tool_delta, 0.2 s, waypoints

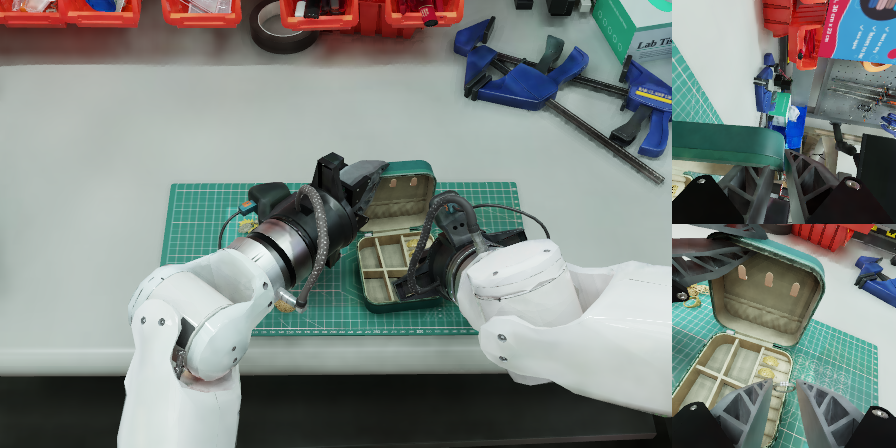R 121 787 511, -14 72 68, 92 -16 36, 18. L 56 725 579, 65 14 75, 1 -98 18, 4. Camera 850, 0 82 57, 100 0 0

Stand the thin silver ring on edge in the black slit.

R500492503498501516497 L500500500500500500496
